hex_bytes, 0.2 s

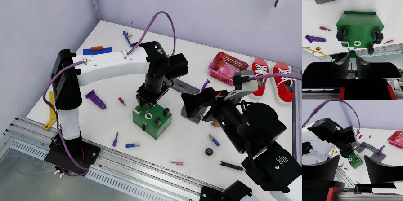R 136 477 319, -38 8 92, 87 38 32, 88. L -18 654 378, -6 100 6, 77 8 -63, 21. Camera 800, 1 85 53, 100 -1 0

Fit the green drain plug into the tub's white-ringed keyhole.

80080080080080080000081280C8407F47F7803FFF
